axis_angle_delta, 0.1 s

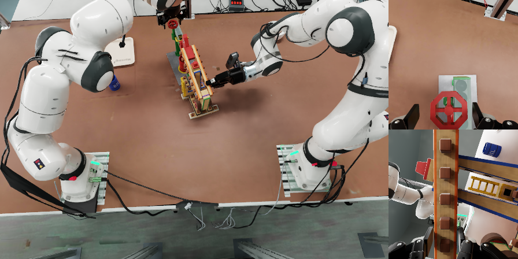R 323 -76 187, -28 96 -1, 23 6 -97, 41. L 643 80 245, 25 9 -96, 30 -95 -1, 78. Camera -257 11 1030, 39 -1 -92, -5 -100 -1

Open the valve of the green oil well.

right position: 0.0 0.0 0.0; gripper: 4.0
left position: 0.3 -0.4 0.1; rotation: -0.84 0.04 -0.54 0.6
